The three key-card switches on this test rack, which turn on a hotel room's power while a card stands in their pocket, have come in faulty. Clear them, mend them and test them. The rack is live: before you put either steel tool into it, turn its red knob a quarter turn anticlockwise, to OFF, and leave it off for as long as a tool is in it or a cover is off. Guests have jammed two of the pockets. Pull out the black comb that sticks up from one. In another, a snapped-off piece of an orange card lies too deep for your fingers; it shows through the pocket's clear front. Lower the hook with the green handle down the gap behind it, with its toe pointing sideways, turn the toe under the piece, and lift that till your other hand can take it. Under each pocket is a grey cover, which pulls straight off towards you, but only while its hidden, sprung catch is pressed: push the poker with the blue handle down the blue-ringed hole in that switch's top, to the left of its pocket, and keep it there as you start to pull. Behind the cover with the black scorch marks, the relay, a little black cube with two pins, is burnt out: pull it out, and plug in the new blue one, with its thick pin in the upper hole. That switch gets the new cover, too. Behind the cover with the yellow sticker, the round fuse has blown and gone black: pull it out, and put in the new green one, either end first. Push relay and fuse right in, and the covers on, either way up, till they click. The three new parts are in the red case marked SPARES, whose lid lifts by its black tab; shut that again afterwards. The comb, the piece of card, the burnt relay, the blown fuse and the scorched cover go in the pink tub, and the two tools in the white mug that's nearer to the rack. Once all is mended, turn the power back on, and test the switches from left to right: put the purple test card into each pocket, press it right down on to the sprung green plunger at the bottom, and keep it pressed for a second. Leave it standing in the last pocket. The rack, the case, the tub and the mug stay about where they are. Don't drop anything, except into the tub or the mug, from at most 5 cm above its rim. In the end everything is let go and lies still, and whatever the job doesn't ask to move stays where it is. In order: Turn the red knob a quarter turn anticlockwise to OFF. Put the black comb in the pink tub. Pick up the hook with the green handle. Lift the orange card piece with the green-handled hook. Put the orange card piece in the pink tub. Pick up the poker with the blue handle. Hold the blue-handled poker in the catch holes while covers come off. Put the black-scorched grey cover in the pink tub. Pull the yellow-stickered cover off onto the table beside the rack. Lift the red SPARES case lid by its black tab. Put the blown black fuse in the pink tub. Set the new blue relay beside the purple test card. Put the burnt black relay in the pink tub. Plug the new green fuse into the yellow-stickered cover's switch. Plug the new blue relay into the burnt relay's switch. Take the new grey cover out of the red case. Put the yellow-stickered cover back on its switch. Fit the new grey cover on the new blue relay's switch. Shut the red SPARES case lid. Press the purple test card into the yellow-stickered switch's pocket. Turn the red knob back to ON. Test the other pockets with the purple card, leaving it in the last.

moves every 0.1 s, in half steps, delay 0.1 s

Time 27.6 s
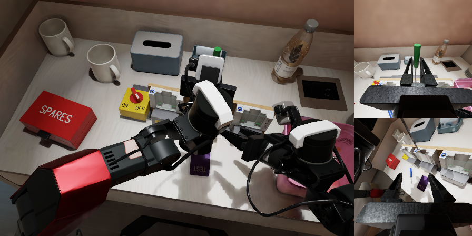C559 R532628318441539571577552536063 L522603345525507597597501475014

R506526517565502469509
R506528519565502469507
R504538518547502473507
R504538516534502480500
